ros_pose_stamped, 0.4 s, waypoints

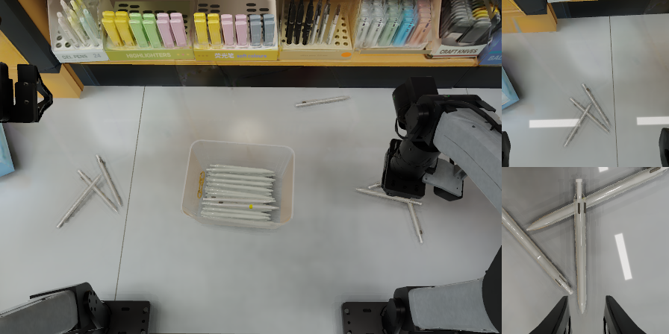R 246 -285 71, -4 -9 -100, -96 27 2, 24. L 274 321 324, 50 2 -87, -1 -100 -3, 98. Camera -1 -3 727, 40 0 -92, 0 -100 1
right_pose: {position: {x: 0.2455, y: -0.2849, z: 0.0715}, orientation: {x: 0.603, y: -0.796, z: 0.022, w: 0.044}}
right_gripper: {position: 0.0241}
left_pose: {position: {x: 0.2743, y: 0.3208, z: 0.3240}, orientation: {x: -0.966, y: 0.008, z: -0.259, w: 0.013}}
left_gripper: {position: 0.0982}

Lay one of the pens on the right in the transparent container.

right_pose: {position: {x: 0.2465, y: -0.2931, z: 0.0118}, orientation: {x: 0.607, y: -0.793, z: 0.027, w: 0.036}}
right_gripper: {position: 0.0239}
